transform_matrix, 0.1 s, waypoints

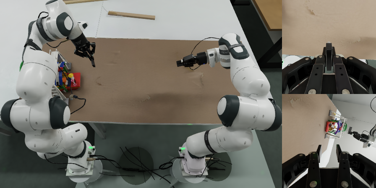R 465 -254 278, -5 95 -32, -23 30 93, 36. L 464 279 321, -14 -28 -95, 27 -93 24, 12. Camera -189 -7 1126, 46 -1 -89, 0 -100 2
right matrix: -0.972 -0.231 -0.049 0.465 -0.118 0.296 0.948 -0.254 -0.204 0.927 -0.315 0.278; gripper: 0.036
left matrix: 0.952 0.271 -0.140 0.464 0.224 -0.933 -0.281 0.279 -0.207 0.236 -0.949 0.321; gripper: 0.012

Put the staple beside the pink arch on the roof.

right matrix: -0.968 -0.241 -0.062 0.469 -0.135 0.296 0.946 -0.255 -0.210 0.924 -0.319 0.279; gripper: 0.035
left matrix: 0.968 0.178 -0.179 0.464 0.126 -0.955 -0.268 0.330 -0.219 0.237 -0.947 0.320; gripper: 0.000
